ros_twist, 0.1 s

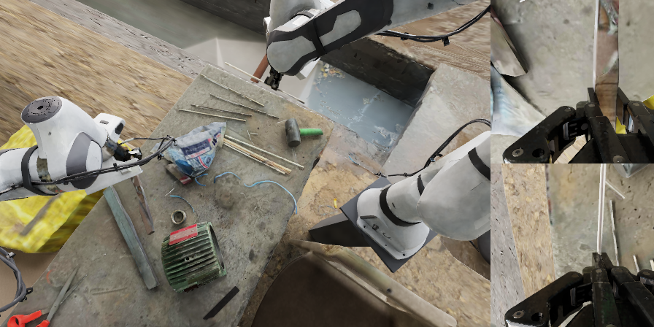R 520 -378 119, 0 0 -100, -40 92 0, 3. L 551 166 65, 0 0 -100, 14 99 0, 22. Camera 153 -4 756, 28 -19 -94, -56 -83 0

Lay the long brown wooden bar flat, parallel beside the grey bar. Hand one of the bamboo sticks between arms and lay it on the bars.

right_twist: {linear: {x: 0.000, y: 0.000, z: 0.000}, angular: {x: 0.00, y: 0.00, z: 0.00}}
right_gripper: {position: 0.000}
left_twist: {linear: {x: 0.002, y: 0.006, z: -0.092}, angular: {x: 0.00, y: 0.03, z: 0.33}}
left_gripper: {position: 0.000}
